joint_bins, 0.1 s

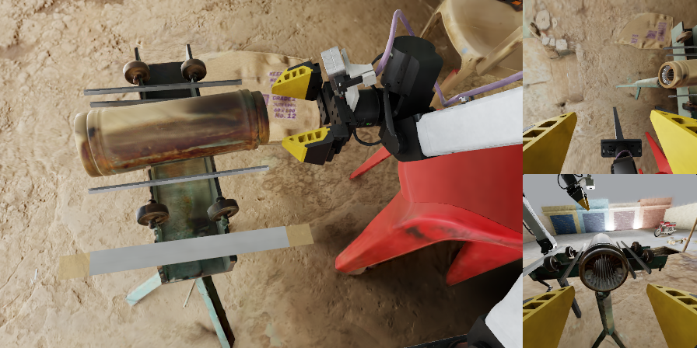R joints 6 114 51 48 -80 -13, 370 -104 852, 6 100 -5, 100 -6 -3, 94. L joints 12 78 97 -84 6 11, 276 352 1009, 44 0 -90, 1 -100 0, 94. Camera 54 40 1272, 46 -19 -87, -19 -98 11

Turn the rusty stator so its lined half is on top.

129 127 128 126 129 135 255 128 128 128 128 128 128 255
